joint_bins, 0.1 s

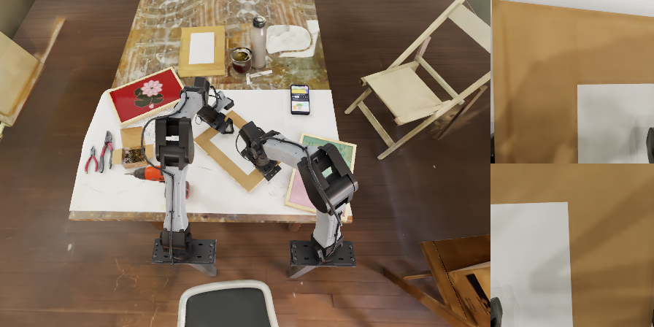R joints 36 106 67 -39 7 81, 315 -26 36, 24 3 -97, -69 -70 -20, 98. L joints -4 139 114 -55 26 34, 499 122 27, 13 -44 -89, -67 -70 25, 96. Camera -148 2 933, 46 3 -89, 2 -100 -2

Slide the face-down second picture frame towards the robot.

128 127 124 129 129 128 254 128 128 130 127 128 128 246
